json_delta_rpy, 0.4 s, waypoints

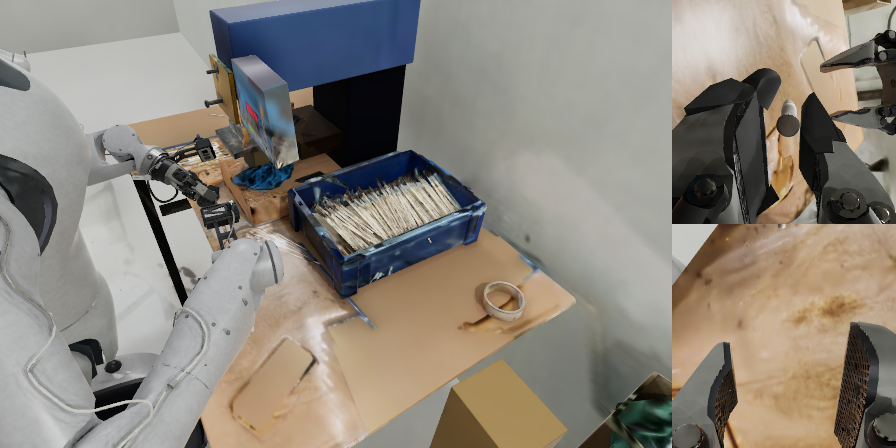R 318 -60 106, 7 76 -65, 100 -9 0, 42. L 321 119 154, 59 -75 -30, -16 -47 87, 7. Camera 212 -709 751, 35 67 -66, 88 -47 0

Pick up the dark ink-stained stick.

{"right": {"position": {"x": 1.8, "y": -1.9, "z": 1.3}, "rotation": {"roll": 1.7, "pitch": 2.3, "yaw": -0.5}, "grip": 0.36}, "left": {"position": {"x": -11.9, "y": 93.3, "z": 0.4}, "rotation": {"roll": 8.2, "pitch": -6.1, "yaw": 4.0}, "grip": 0.00}}
